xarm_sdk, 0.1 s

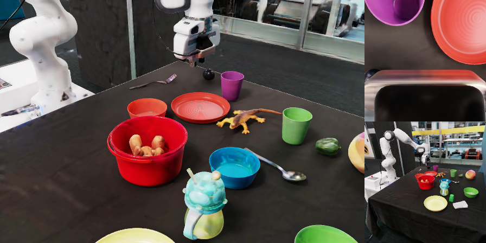R 425 288 115, 0 1 -100, 0 -100 -1, 34. Camera 1103 -588 530, -56 66 -51, 76 65 1
arm.set_servo_cartesian([425.5, 288.1, 115.4, -179.7, 0.0, -0.1])
arm.set_gripper_position(361)

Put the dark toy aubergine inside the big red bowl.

arm.set_servo_cartesian([408.9, 347.7, 106.1, -179.9, 0.0, -0.2])
arm.set_gripper_position(367)
